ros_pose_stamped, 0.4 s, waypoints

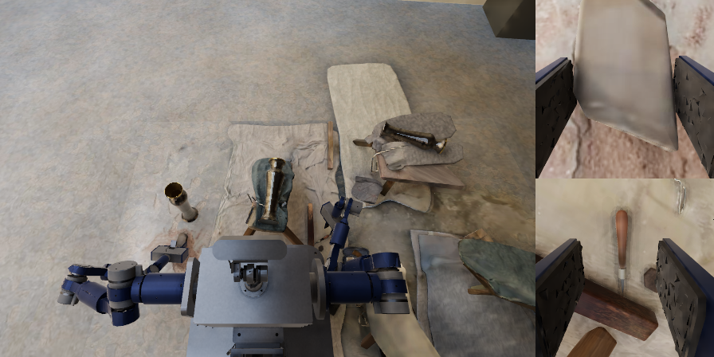R 369 -347 106, -6 0 -100, -87 -48 5, 37. L 315 444 51, 61 -6 -79, -10 -100 0, 50. Camera -120 -44 1502, 50 1 -87, 0 -100 -1
right_pose: {position: {x: 0.3695, y: -0.3470, z: 0.1055}, orientation: {x: 0.861, y: -0.508, z: -0.026, w: 0.016}}
right_gripper: {position: 0.0369}
left_pose: {position: {x: 0.3149, y: 0.4444, z: 0.0507}, orientation: {x: 0.945, y: -0.045, z: 0.324, w: 0.016}}
left_gripper: {position: 0.0503}

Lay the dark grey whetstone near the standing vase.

right_pose: {position: {x: 0.3693, y: -0.3469, z: 0.1056}, orientation: {x: 0.860, y: -0.509, z: -0.026, w: 0.016}}
right_gripper: {position: 0.0365}
left_pose: {position: {x: 0.3143, y: 0.4444, z: 0.0377}, orientation: {x: 0.945, y: -0.045, z: 0.324, w: 0.017}}
left_gripper: {position: 0.0102}
